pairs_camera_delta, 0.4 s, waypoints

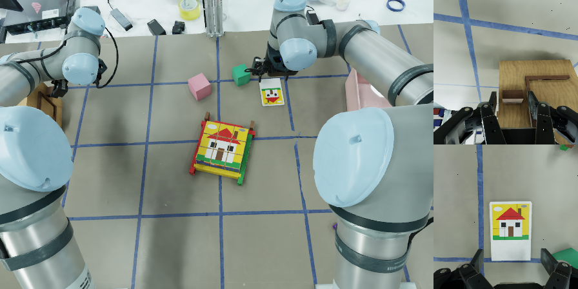R 191 -222 920, 5 41 91, -100 7 2, 87. L -530 -183 879, -66 43 61, 20 89 -41, 50. Camera 801, -4 -41 -91

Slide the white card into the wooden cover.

R: position x=+0 y=+0 z=+0 grip=+1 | L: position x=-6 y=+5 z=+5 rotation rx=-0.1 ry=+0.0 rz=+0.0 grip=-1
